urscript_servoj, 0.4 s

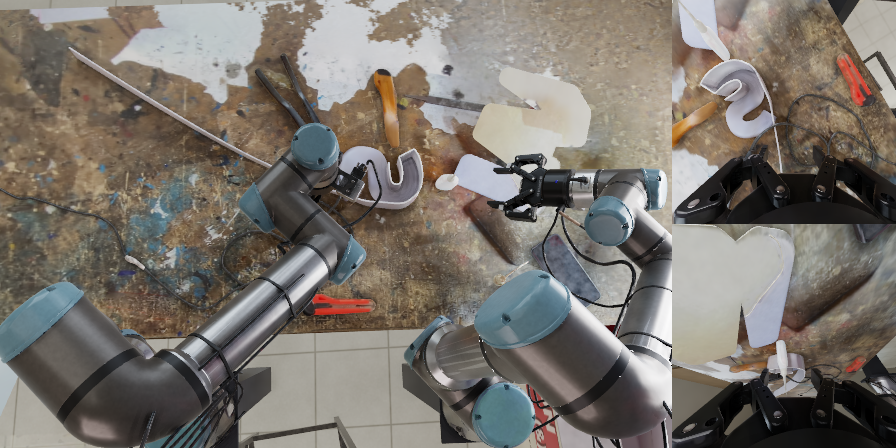R joints 42 -81 121 -96 -50 -135, 454 -348 123, 20 75 -63, -96 27 1, 70. L joints 44 -79 110 -121 -90 -104, 458 24 129, 1 0 -100, -85 52 -1, 75. Camera 150 3 1333, 19 -1 -98, -3 -100 0
servoj([0.7295, -1.4182, 2.1037, -1.6730, -0.8660, -2.3554]) # right
rq_move(51) # right
servoj([0.7761, -1.3842, 1.9204, -2.1120, -1.5670, -1.8128]) # left
rq_move(38) # left

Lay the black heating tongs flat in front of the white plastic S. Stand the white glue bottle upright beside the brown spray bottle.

servoj([0.7744, -1.4011, 2.1767, -1.8562, -0.8130, -2.2263]) # right
servoj([0.9891, -1.0972, 1.4966, -1.9720, -1.5718, -1.1894]) # left
rq_move(40) # left
